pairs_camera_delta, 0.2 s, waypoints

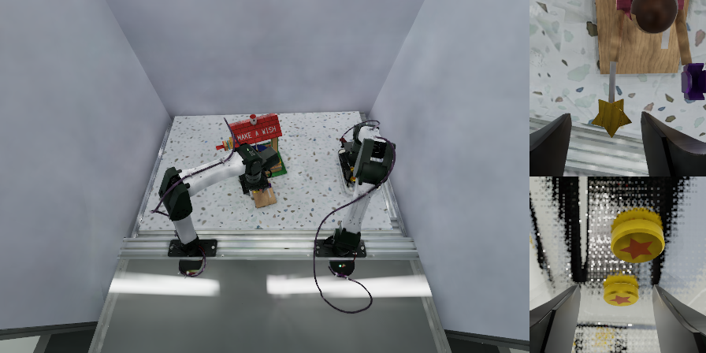R 422 -7 1047, 6 60 80, 98 -17 5, 52. L -37 57 904, -4 28 96, 96 -25 11, 50. Camera 932, -5 -51 -86

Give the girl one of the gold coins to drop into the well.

R: position x=+1 y=-1 z=+0 rotation rx=+0.1 ry=+0.1 rz=-0.1 grip=-1 | L: grip=+1
